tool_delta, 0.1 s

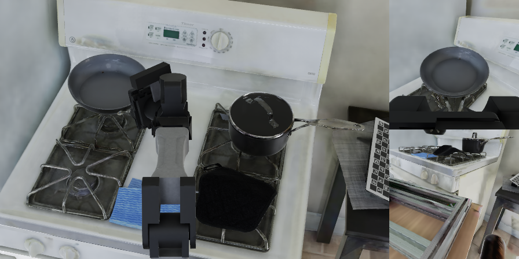R -138 960 966, -58 33 74, 79 4 61, 30. Camera 1141, 0 73 69, 100 0 0

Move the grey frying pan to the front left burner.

R494504507498501498470
